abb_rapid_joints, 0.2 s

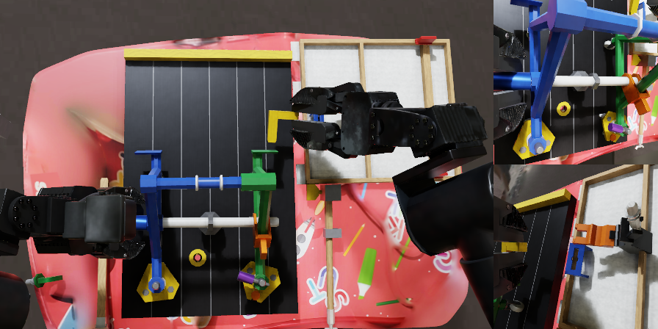R joints -17 -30 26 -91 -153 -11 -63, 481 -135 95, 25 51 -82, -96 0 -29, 12. L joints -3 32 -28 -114 -31 33 -77, 326 104 87, -1 -49 -87, -100 1 0, 21. Camera 301 7 858, 14 -8 -99, -1 -100 8
T_ROB_R: MoveAbsJ [-17.5,-29.8,26.1,-90.6,-152.7,-10.7,-62.6], vmax, fine, tool0;
T_ROB_R: g_MoveTo 11.8;
T_ROB_L: MoveAbsJ [-3.1,32.4,-28.0,-114.1,-31.0,33.4,-76.5], vmax, fine, tool0;
T_ROB_L: g_MoveTo 21.3;

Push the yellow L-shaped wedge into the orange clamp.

T_ROB_R: MoveAbsJ [-6.6,-34.7,21.4,-107.2,-150.8,-12.6,-57.1], vmax, fine, tool0;
T_ROB_R: g_MoveTo 0.0;
T_ROB_L: g_MoveTo 3.7;
